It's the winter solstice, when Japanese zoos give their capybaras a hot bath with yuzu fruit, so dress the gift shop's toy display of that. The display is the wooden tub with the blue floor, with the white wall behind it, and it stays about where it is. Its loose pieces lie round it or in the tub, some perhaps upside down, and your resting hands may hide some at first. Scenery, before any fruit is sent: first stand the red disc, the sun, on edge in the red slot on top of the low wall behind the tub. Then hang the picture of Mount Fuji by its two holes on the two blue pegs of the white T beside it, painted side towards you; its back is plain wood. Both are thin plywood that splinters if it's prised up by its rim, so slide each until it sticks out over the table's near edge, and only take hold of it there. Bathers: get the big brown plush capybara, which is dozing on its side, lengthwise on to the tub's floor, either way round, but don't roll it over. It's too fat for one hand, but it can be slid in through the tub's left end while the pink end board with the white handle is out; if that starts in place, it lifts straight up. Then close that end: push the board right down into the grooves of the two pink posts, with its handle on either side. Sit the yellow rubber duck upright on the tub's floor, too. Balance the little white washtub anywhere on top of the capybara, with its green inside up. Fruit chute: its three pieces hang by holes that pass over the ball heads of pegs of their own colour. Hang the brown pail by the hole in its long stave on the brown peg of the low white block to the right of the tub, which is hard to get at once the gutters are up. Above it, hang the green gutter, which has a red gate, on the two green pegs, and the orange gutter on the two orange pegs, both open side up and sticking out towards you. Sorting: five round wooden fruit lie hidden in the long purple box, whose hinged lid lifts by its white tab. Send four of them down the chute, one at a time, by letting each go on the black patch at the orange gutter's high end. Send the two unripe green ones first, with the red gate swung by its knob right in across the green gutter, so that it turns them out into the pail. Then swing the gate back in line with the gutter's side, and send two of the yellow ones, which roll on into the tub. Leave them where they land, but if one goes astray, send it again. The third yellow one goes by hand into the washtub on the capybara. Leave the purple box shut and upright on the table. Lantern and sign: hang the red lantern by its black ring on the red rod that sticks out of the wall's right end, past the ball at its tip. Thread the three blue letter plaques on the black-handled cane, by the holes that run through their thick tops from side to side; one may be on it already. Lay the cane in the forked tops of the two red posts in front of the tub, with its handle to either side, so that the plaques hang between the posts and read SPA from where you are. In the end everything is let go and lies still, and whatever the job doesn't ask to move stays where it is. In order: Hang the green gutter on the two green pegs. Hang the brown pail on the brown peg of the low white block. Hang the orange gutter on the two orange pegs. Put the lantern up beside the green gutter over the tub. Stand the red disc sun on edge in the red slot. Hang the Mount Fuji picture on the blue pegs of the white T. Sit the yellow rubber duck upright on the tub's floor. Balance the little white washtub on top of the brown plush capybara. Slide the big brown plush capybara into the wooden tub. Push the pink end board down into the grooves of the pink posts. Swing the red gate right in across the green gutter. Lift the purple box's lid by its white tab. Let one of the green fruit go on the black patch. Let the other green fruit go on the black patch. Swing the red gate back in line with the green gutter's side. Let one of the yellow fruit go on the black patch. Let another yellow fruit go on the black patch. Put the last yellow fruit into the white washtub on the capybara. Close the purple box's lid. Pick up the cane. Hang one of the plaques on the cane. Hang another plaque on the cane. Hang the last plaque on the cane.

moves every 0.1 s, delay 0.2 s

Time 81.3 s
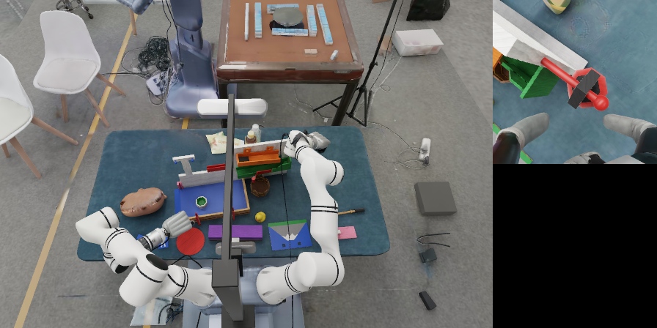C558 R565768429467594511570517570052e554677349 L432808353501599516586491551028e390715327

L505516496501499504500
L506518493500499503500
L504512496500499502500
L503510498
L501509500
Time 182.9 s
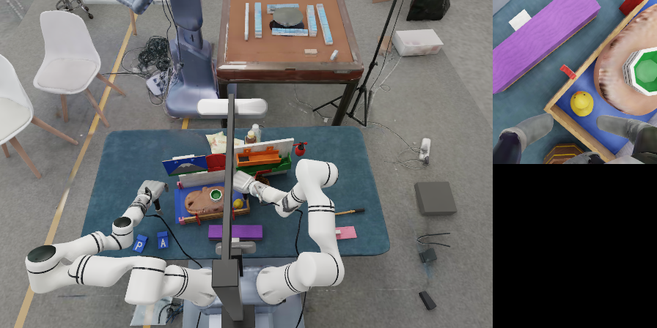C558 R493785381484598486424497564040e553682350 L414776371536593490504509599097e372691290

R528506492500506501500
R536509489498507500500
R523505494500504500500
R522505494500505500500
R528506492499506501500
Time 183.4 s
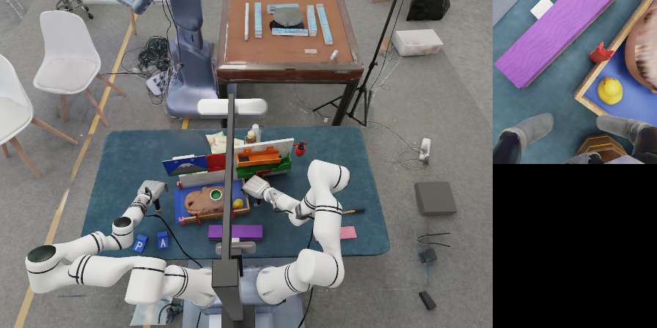C558 R507788378482597487430497572040e563686349 L414776371536593490504509599097e372691290

R537509489498507501500
R523505494500505501500
R522505494500505501500
R527506492500506501500
R537510489498508500500
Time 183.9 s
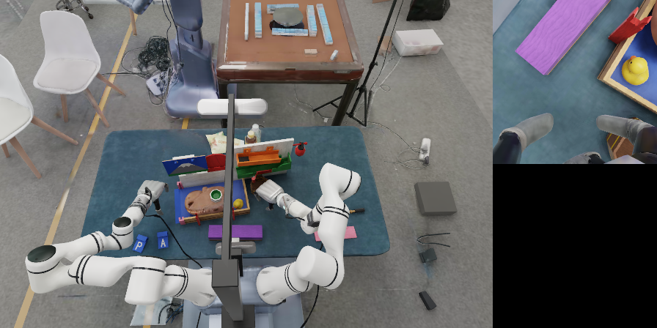C558 R520791374478597488438496578040e572690347 L414776371536593490504509599097e372691290

R522505493499504500500
R522505494500504501500
R528505493500506501500
R538509490499508500500
R522505494499505501500e517505489
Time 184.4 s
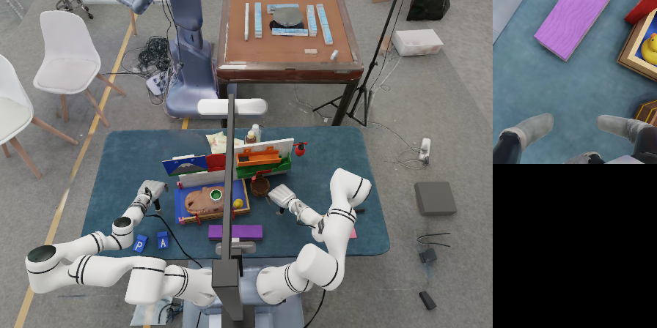C558 R535795370476596489446497584040e580693343 L414776371536593490504509599097e372691290

R523506494499505500500
R528506493500506501500
R537508491499507501500
R523505494500504500500
R523505495500504500500
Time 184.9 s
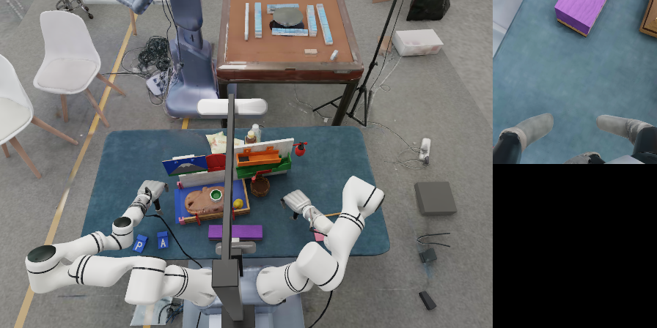C558 R549798367473596490455497589040e589697337 L414776371536593490504509599097e372691290

R528506492500506501500
R538509490499508500500
R523505494499505500500
R523505495500504499500
R528506493500506501500
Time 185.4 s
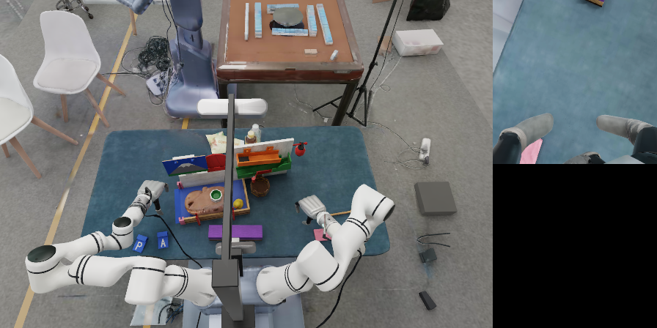C558 R561801364471595491464497593040e595699332 L414776371536593490504509599097e372691290

R537509489499507500500
R523506493499504500500
R522505493500504500500
R528506492500506501500
R536509489499507500500
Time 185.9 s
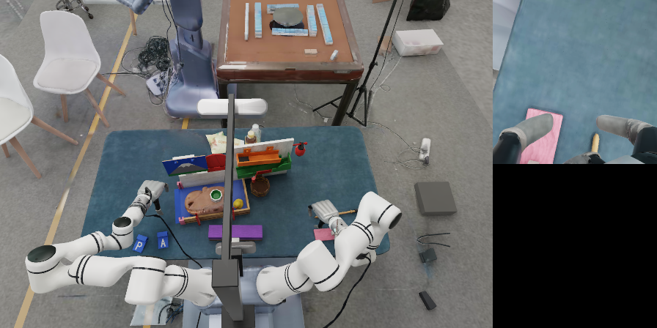C558 R575804360469595494473498596040e599702327 L414776371536593490504509599097e372691290

R522506494499504500500
R522506494499504500500
R526507492499505501500
R530507490499506500500
R523506493500504500500
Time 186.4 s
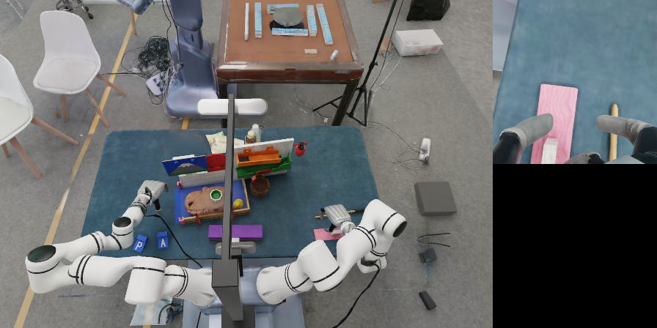C558 R587807357467594495482499598040e602704322 L414776371536593490504509599097e372691290

R518505495500503500500
R515504495500503500500
R512503496
R510503496499502500500
R508502497
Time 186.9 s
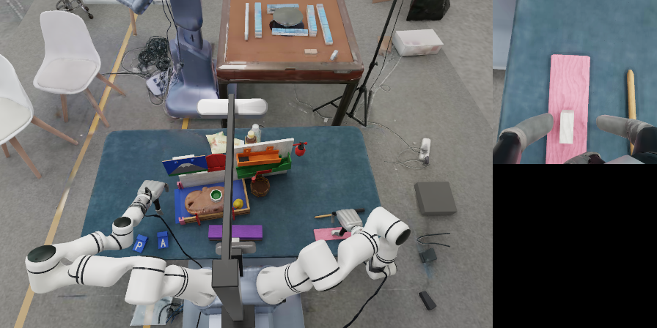C558 R597809354466594497489499599040e604707318 L414776371536593490504509599097e372691290

R508502497500502500500
R508502497e503501492
R507502498500502500500
R507502499
R504501499
